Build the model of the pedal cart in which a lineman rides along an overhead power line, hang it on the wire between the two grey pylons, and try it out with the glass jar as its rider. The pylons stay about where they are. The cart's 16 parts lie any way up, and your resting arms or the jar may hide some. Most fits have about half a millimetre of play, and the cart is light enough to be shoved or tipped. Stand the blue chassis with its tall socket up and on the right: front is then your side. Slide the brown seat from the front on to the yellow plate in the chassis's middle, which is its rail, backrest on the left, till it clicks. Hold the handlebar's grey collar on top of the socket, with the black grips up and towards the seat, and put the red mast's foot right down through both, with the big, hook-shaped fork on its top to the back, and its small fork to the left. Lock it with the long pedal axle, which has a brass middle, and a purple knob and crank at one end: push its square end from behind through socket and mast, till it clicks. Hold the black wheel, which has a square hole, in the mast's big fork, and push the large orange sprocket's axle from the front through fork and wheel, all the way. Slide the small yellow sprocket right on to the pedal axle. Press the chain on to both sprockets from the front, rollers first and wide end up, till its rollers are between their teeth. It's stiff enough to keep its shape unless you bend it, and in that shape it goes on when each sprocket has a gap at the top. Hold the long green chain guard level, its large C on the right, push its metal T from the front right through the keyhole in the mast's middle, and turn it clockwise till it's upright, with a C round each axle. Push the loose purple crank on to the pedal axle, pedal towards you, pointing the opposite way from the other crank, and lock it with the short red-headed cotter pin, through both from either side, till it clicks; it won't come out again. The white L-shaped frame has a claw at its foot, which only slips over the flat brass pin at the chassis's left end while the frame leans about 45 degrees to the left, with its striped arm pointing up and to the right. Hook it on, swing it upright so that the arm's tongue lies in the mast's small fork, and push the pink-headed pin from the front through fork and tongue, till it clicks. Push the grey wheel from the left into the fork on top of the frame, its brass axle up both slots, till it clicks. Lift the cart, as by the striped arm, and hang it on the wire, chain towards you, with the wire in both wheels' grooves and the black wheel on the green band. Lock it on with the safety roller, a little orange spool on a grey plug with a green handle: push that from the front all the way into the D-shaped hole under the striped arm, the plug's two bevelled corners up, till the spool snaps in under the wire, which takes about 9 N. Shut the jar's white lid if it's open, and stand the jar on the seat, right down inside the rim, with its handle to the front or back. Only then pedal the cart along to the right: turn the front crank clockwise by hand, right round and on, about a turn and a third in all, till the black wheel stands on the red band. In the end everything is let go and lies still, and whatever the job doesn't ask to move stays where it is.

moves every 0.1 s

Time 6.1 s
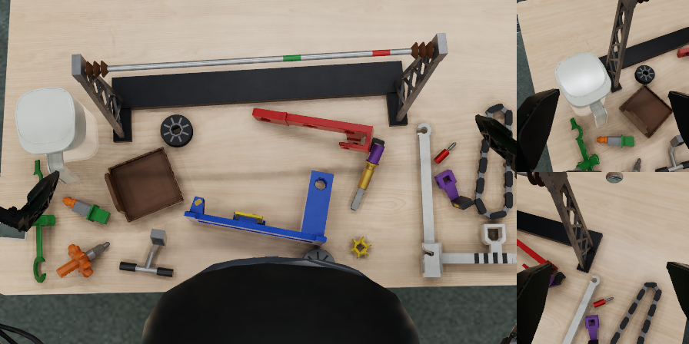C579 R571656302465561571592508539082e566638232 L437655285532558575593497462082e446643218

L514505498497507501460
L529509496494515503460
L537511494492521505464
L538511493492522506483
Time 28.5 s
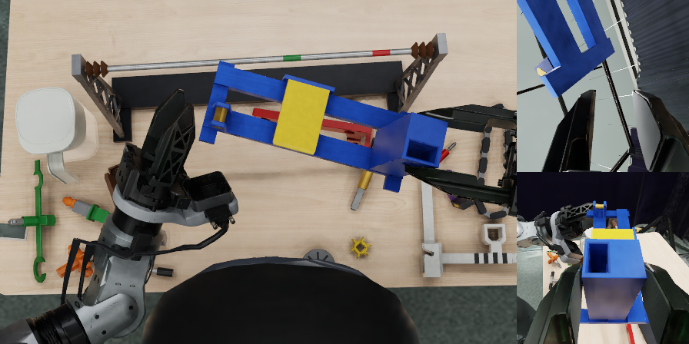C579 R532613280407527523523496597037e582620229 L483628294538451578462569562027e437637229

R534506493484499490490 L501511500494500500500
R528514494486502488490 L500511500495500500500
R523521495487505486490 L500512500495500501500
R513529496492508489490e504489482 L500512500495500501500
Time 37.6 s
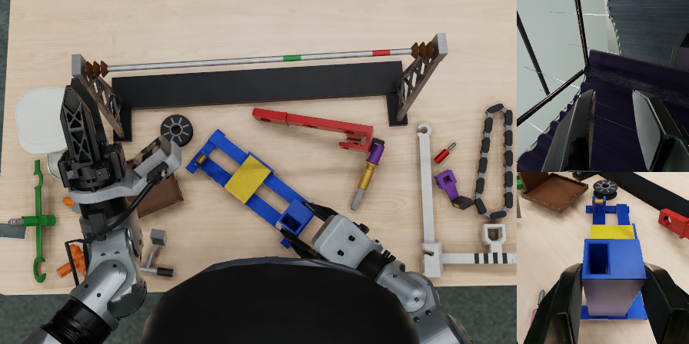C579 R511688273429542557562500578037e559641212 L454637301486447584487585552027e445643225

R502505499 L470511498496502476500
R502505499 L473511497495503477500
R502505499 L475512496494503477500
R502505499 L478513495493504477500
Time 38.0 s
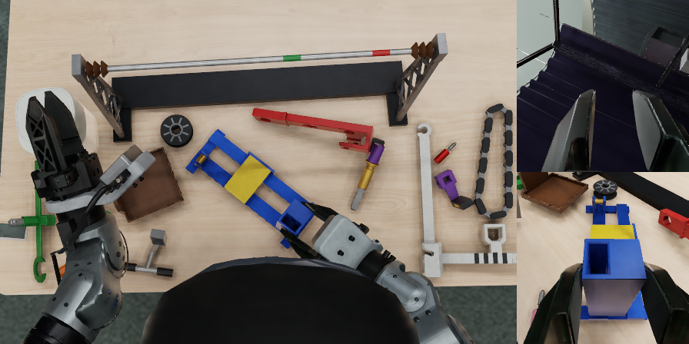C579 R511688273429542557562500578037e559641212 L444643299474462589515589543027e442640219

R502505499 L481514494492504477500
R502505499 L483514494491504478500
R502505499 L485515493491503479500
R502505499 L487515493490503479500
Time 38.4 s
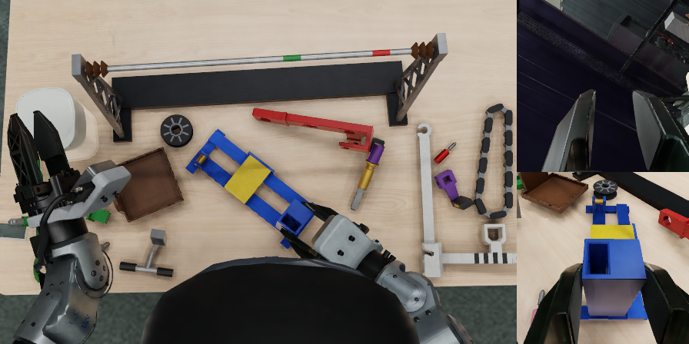C579 R511688273429542557562500578037e559641212 L438650296471481594539587529027e439636214

R502505499 L489516492489503479500
R502505499 L492516492489502480500
R502505499 L494517492488502480500
R502505499 L496517491488501481500
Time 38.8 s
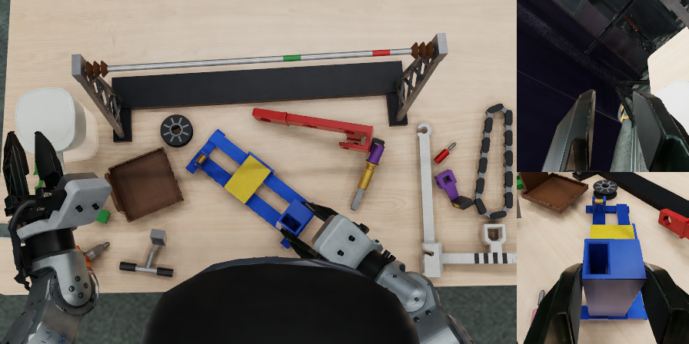C579 R511688273429542557562500578037e559641212 L436657293471501596558580516027e437633210

R502505499 L497517491487500481500
R502505499 L499518491487498482500
R502505499 L499519491486498482500e503497491
R502505499 L501520490485496482500
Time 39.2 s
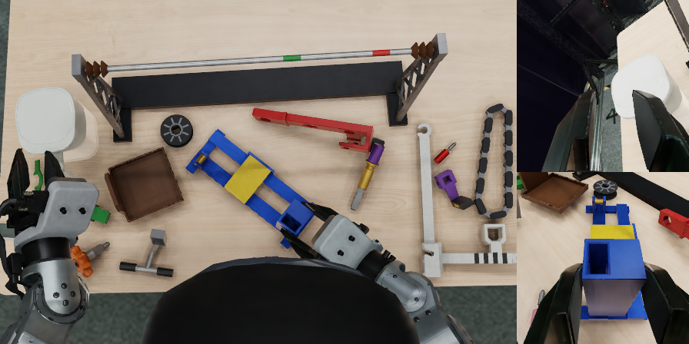C579 R511688273429542557562500578037e559641212 L436665289474527593576565502027e437631206

R502505499 L503520490485495482500
R502505499 L506520490485494483500
R502505499 L507522489485493483500
R502505499 L508522490486491483500
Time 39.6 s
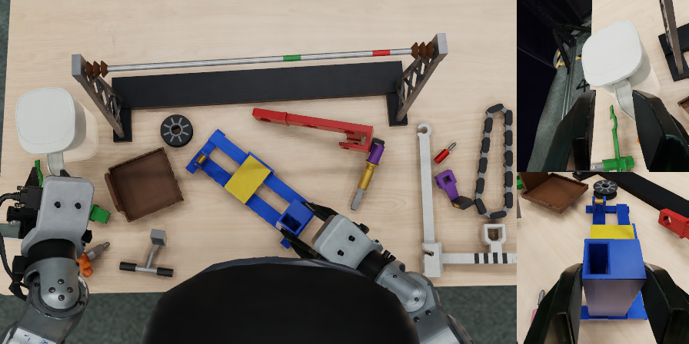C579 R511688273429542557562500578037e559641212 L438673285475549583588548497027e438632206

R502505499 L510521491486490483500
R502505499 L511521491486489483500
R502505499 L511521491487488484500
R502505499 L512521492488487484500
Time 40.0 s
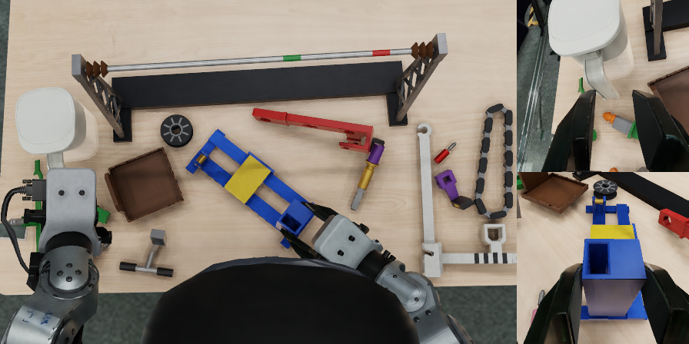C579 R511688273429542557562500578037e559641212 L443680282477566571596529504027e441636208

R502505499 L513520492488486484500
R502505499 L513521491488485485500
R502505499 L513520491489486486500
R502505499 L508514494493490491500
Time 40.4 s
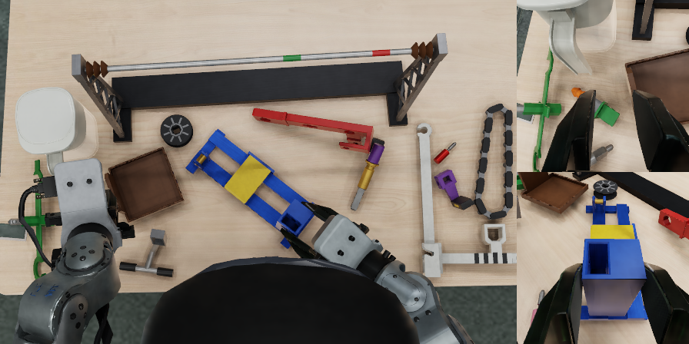C579 R511688273429542557562500578037e559641212 L448686280479577560598515516027e447642212

R502505499 L507511496495491492500
R502505499 L507510497496491492500
R502505499 L508509497496490492500
R502505499 L506508498496492494500e515508505
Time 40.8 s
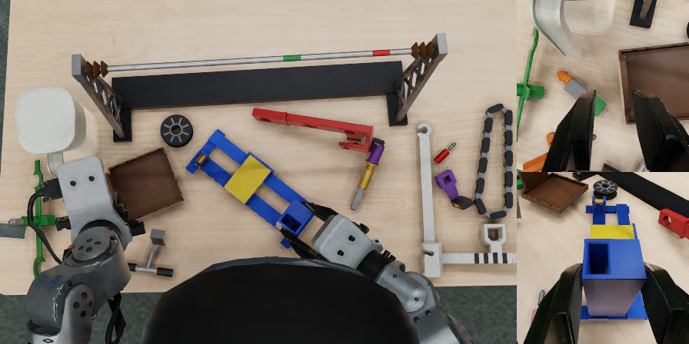C579 R511688273429542557562500578037e559641212 L450690279480583552596506527027e452645213

R502505499 L504504499498495496500
R502505499 L503504499498496497500
R502505499 L503504499498495497500
R502505499 L505506499498494495500
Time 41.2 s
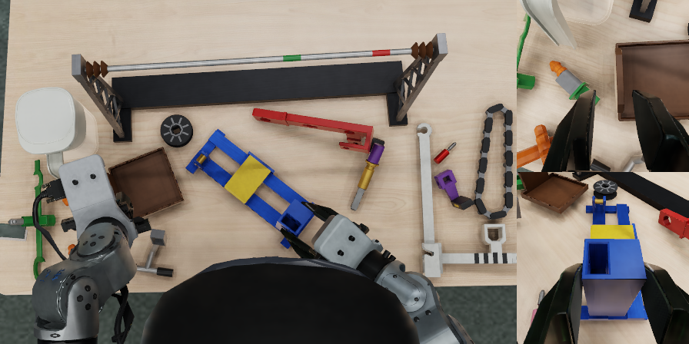C579 R511688273429542557562500578037e559641212 L452691279480585549594503533027e455646215

R502505499 L505505499498495495500
R502505499 L505504499499495496500
R502505499 L505502500499497497500
R502505499 L503501501
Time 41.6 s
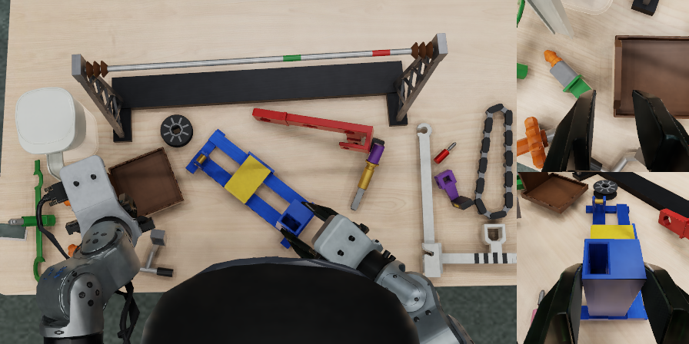C579 R511688273429542557562500578037e559641212 L452693278481587546593501537027e457647215

R502505499 L502500502
R502505499 L503500501
R502505499 L503499501
R502505499 L503499501
R502505499 L503499501
R502505499 L503499501
R502505499 L503499501
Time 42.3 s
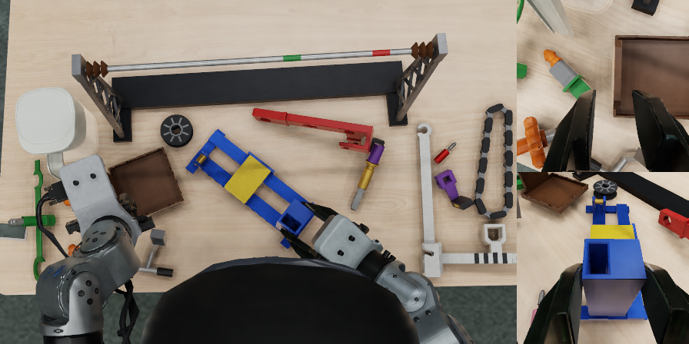C579 R511688273429542557562500578037e559641212 L453693278481587545593500538027e457647215

R502505499 L502499501
R502505499 L502499501
R502505499
R502505499
R502505499
R502505499 L498506504
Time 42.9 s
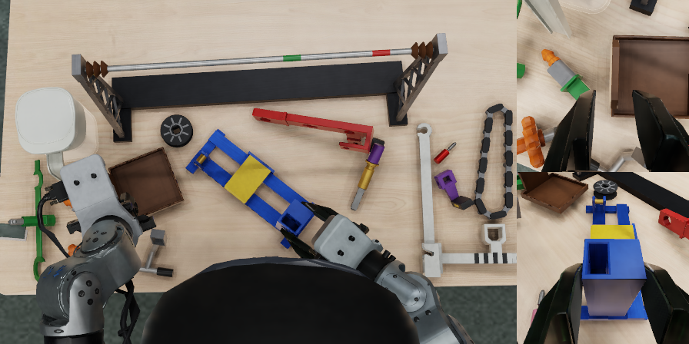C579 R511688273429542557562500578037e559641212 L453693279482587546593500538027e457647216

R502505499 L497512507
R502505499 L496512506500500501500
R502505499 L496511504
R502505499 L496510505
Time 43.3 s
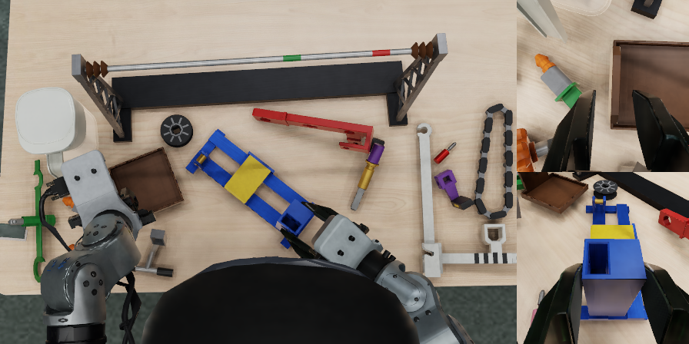C579 R511688273429542557562500578037e559641212 L452696281482587546592499538027e457648217

R502505499 L496510505
R502505499 L496509504
R502505499 L497508503
R502505499 L497508504
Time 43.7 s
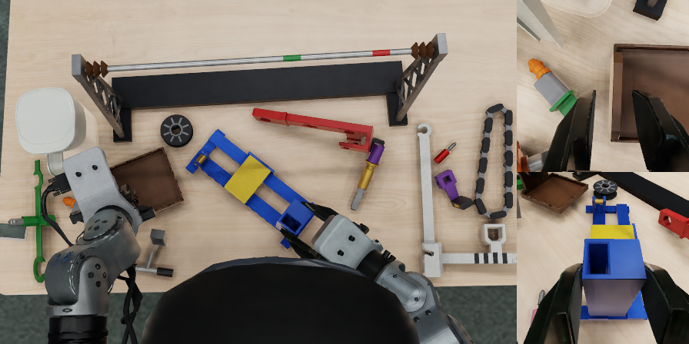C579 R511688273429542557562500578037e559641212 L452699282482587546592499538027e457648219

R502505499 L497507503
R502505499 L497506503
R502505499 L497505502
R502505499 L498503501
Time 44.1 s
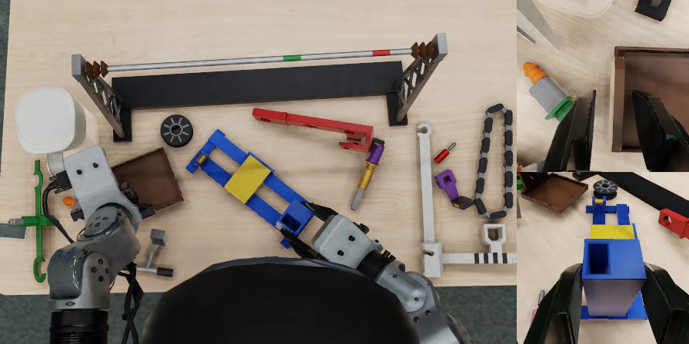C579 R511688273429542557562500578037e559641212 L451701283482587546592499538027e456648220

R502505499 L498502500
R502505499 L499500501500500502473
R502505499 L499500500500500502473
R502505499 L499500500500501501487
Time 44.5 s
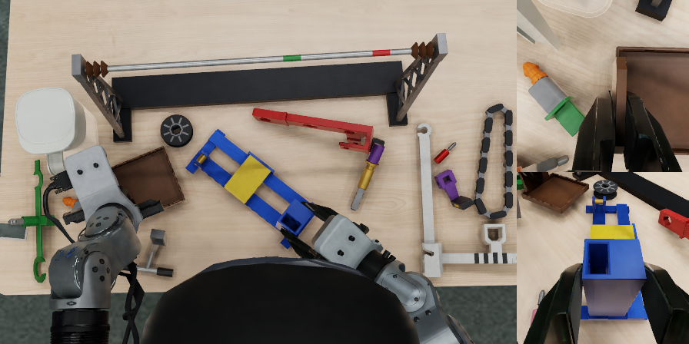C579 R511688273429542557562500578037e559641212 L451701283481587546592499539006e457648220

R502505499 L499500501500501501495
R502505499 L499500501500501501495
R502505499 L499501500500500501495
R502505499
R502505499
R502505499
R502505499
R502505499
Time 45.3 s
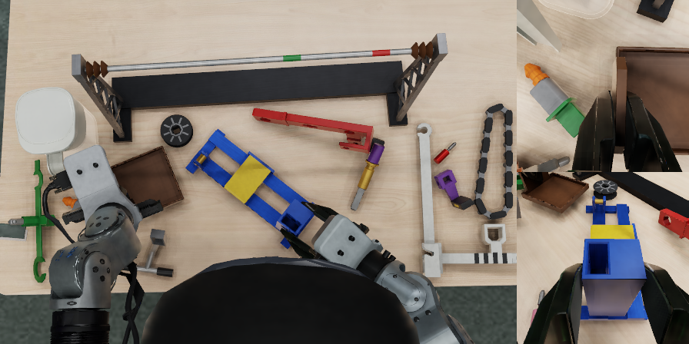C579 R511688273429542557562500578037e559641212 L451701283481587546592500539006e456648220

R502505499
R502505499
R502505499
R502505499 L500496500
R502505499 L500491499
R502505499 L501484500
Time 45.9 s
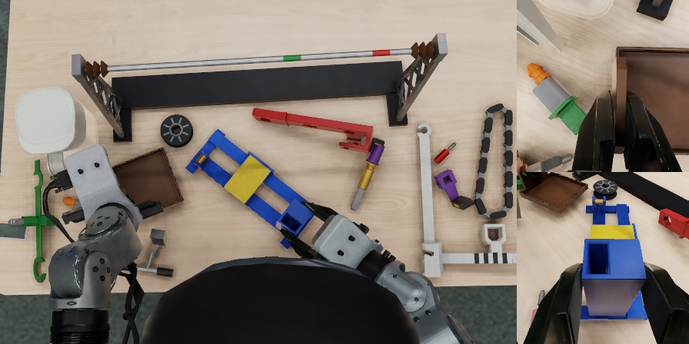C579 R511688273429542557562500578037e559641212 L451700283480587545593502538006e456648220

R502505499 L500478502
R502505499 L500479501
R502505499 L500481501
R502505499 L503479503503503499495
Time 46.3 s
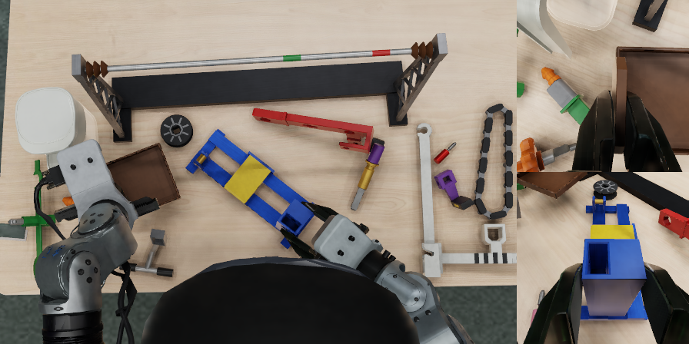C579 R511688273429542557562500578037e559641212 L451694283480587545593501538006e456648220

R502505499 L505476506505507499495
R502505499 L508469508506513500495
R502505499 L509465508505518501495
R502505499 L513465507505521500495
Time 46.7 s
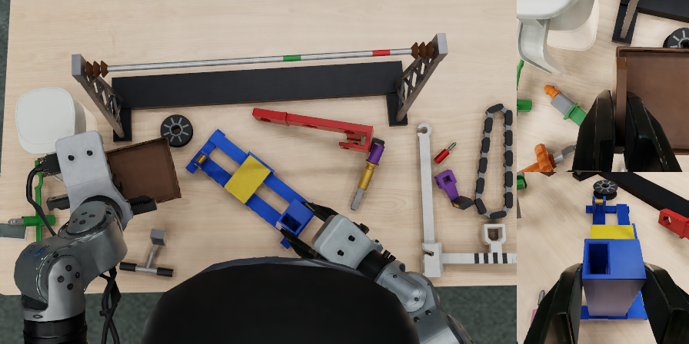C579 R511688273429542557562500578037e559641212 L453684285487584553598501522006e452646221

R502505499 L515468507504522499495
R502505499 L517475505503522499495
R502505499 L518479504503522499495
R502505499 L519487501502522500495
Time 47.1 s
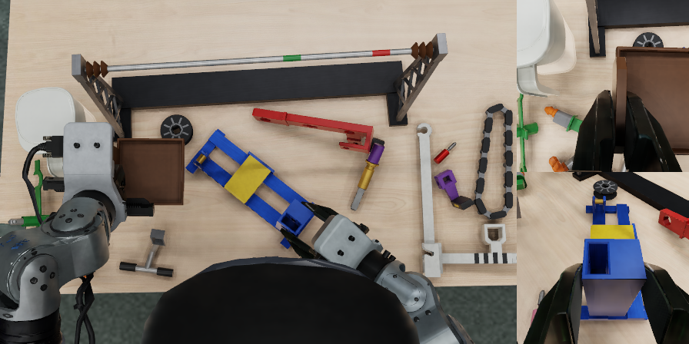C579 R511688273429542557562500578037e559641212 L458676287501582557600501496006e446643224

R502505499 L521493499501522500495e476484504
R502505499 L523502497500522500495e477483503
R502505499 L524508497499522499495
R502505499 L527519494498522498495
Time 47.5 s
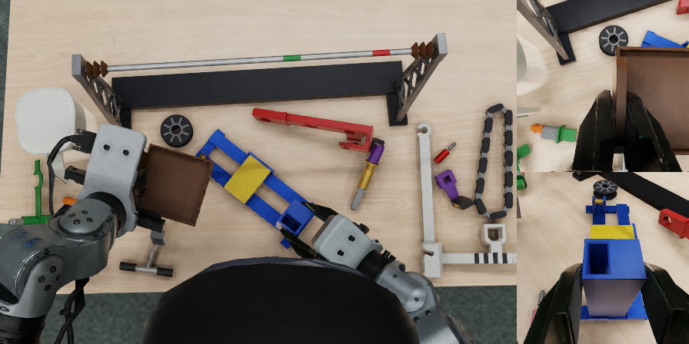C579 R511688273429542557562500578037e559641212 L466677285517583553595501469006e439639225

R502505499 L523526493498521501495
R502505499 L522531494498518501495
R502505499 L519530494498515501495
R502505499 L514526495498512501495
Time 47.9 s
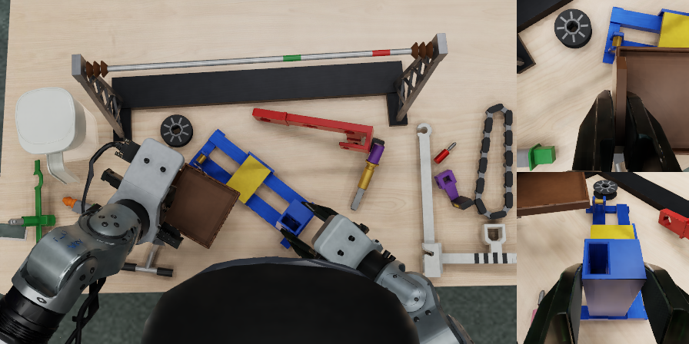C579 R511688273429542557562500578037e559641212 L473688282527585545586500449006e438637227

R502505499 L510520496499509501495
R502505499 L507516498499507501495
R502505499 L506513499500505501495
R502505499 L506510500500504500495
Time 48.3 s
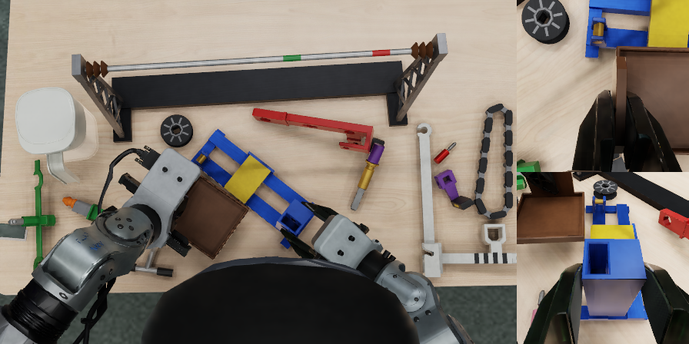C579 R511688273429542557562500578037e559641212 L476694280529587541582500442006e439638229

R502505499 L504508501500503500495
R502505499 L503506502500503500495
R502505499 L503503502
R502505499 L503503502
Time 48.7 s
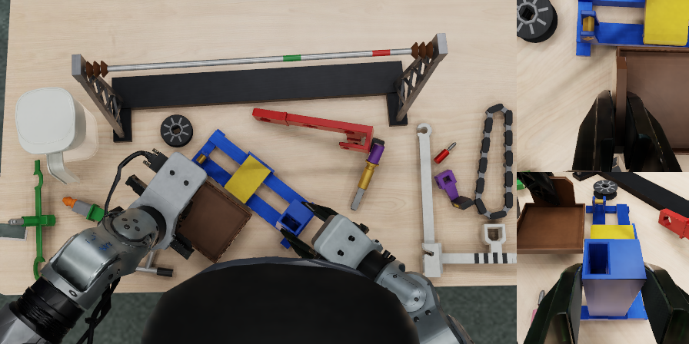C579 R511688273429542557562500578037e559641212 L477697279530587539580500440006e439639229

R502505499 L503504502501501499495
R502505499 L503505502501502499495
R502505499 L502502503
R502505499 L501499503
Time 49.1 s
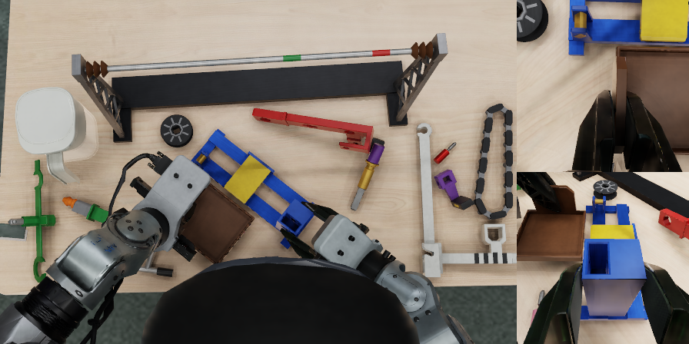C579 R511688273429542557562500578037e559641212 L478699279531587538578499438006e440639230

R502505499 L501498503
R502505499 L500497504
R502505499 L500498503
R502505499 L500498503
R502505499 L500497504
R502505499 L500497503
R502505499 L500498503
R502505499 L500497503
R502505499 L500497503
R502505499 L500497503
R502505499 L500498503
R502505499 L500497503
R502505499 L500498503
R502505499 L500498503
R502505499 L500498503
R502505499 L500498503
R502505499 L500498503
R502505499 L500498503
R502505499 L500498503
R502505499 L500498502
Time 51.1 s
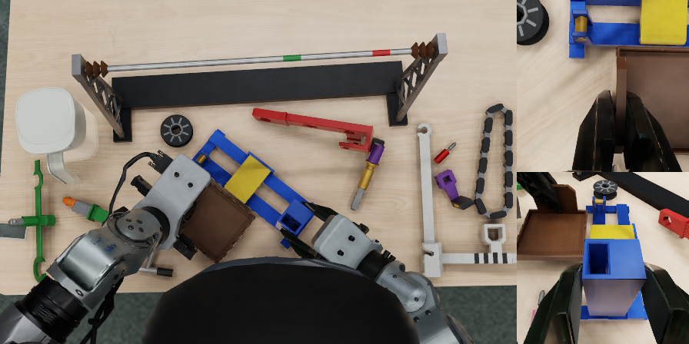C579 R511688273429542557562500578037e559641212 L478699279531587538578499438006e440639230

R502505499
R502505499
R502505499
R502505499 L501499503
R502505499 L502499505
R502505499 L503500505
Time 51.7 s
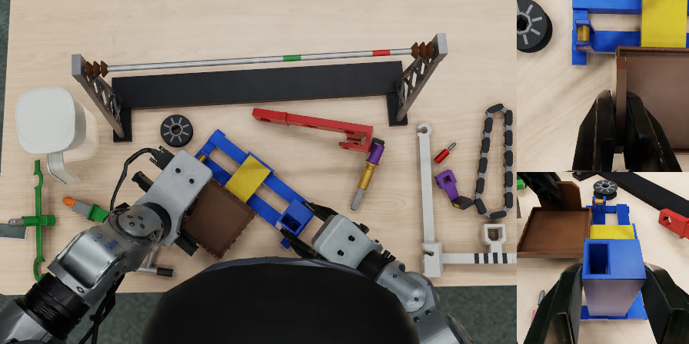C579 R511688273429542557562500578037e559641212 L478698281531586539578500438006e440639231

R502505499 L502501503
R502505499 L501502502
R502505499 L501502501
R502505499
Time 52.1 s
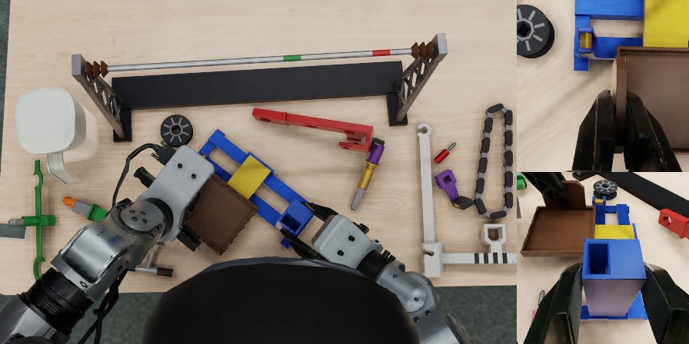C579 R511688273429542557562500578037e559641212 L479698282531586539579500438006e441640232

R502505499
R502505499 L500501498
R502505499
R502505499
R502505499
R502505499
R502505499
R502505499 L501500500
R502505499
R502505499 L501500501
R502505499 L502500502
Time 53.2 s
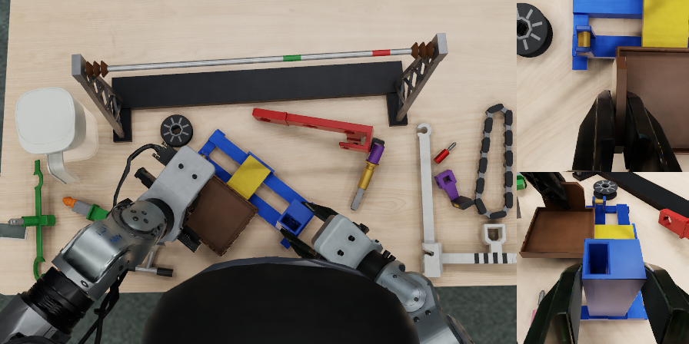C579 R511688273429542557562500578037e559641212 L479698282531587539578500438006e441640232

R502505499 L502500502
R502505499
R502505499 L501501501
R502505499 L502501501
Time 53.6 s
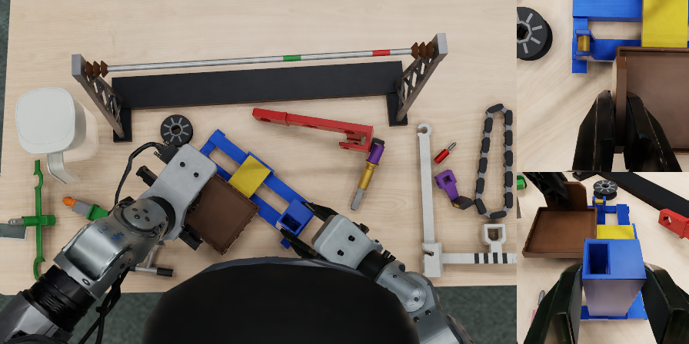C579 R511688273429542557562500578037e559641212 L480698282531587539578500438006e441640232

R502505499 L502500502
R502505499
R502505499 L501500502
R502505499 L502500502
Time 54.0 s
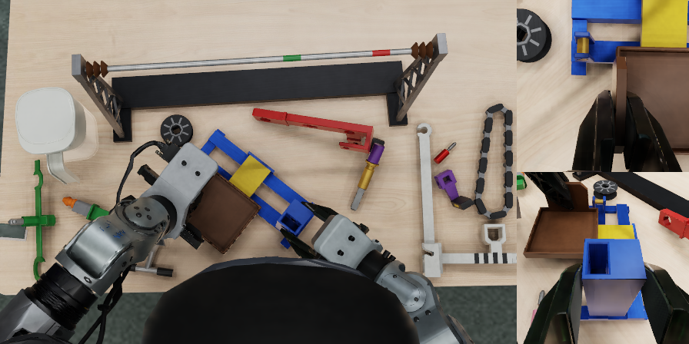C579 R511688273429542557562500578037e559641212 L480698283531587538578500438006e442640233

R502505499 L502500502
R502505499
R502505499
R502505499
R502505499
R502505499
R502505499
R502505499
R502505499
R502505499 L501500502
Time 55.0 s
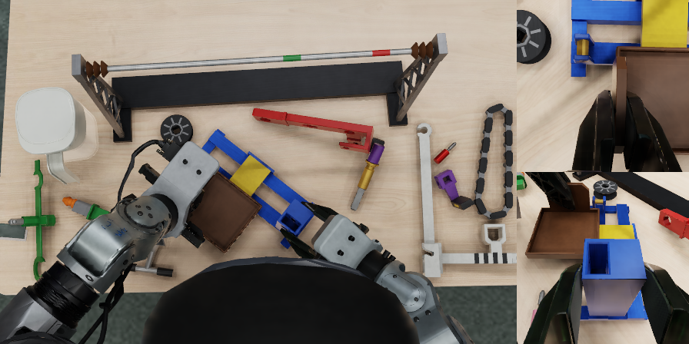C579 R511688273429542557562500578037e559641212 L480698283531587538578499438006e442640233

R502505499 L502500503
R502505499 L503499504
R502505499 L504499505
R502505499 L505499506
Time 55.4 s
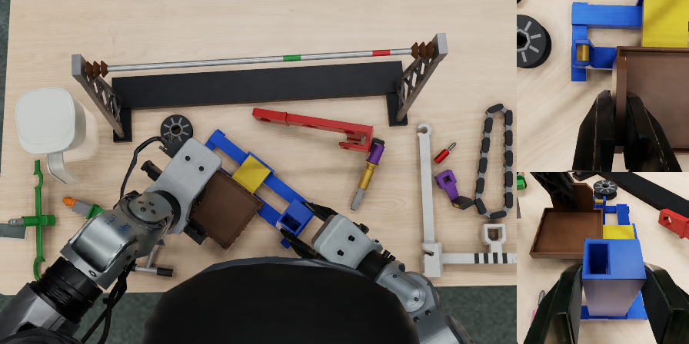C579 R511688273429542557562500578037e559641212 L481699284531587538578499438006e443641234

R502505499 L504499505
R502505499 L504500505
R502505499 L504499506
R502505499 L504499506
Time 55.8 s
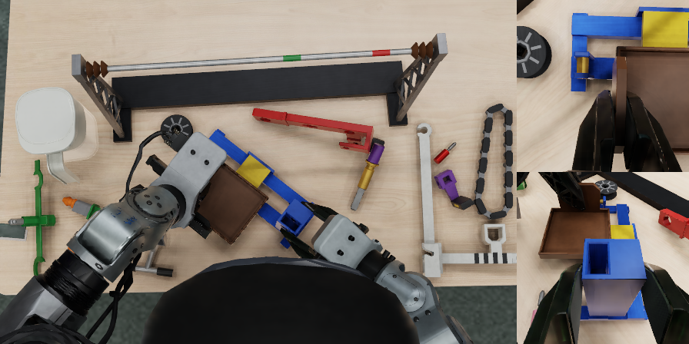C579 R511688274429542557562500578037e559641212 L482699286531587538579500438006e444641236

R502505499 L504499506
R502505498 L504499507
R503505498 L504500505
R503505499 L504500505
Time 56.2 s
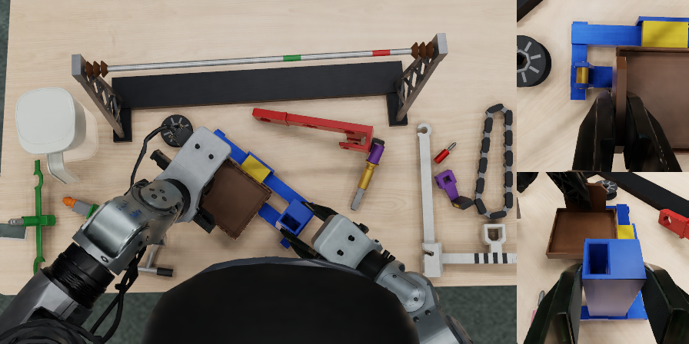C579 R511688274429542557562500578037e559641212 L484699288531587538579499438006e446642238

R502505499 L504499507
R503505498 L504499505
R503505498 L504499505
R502505499 L504499506
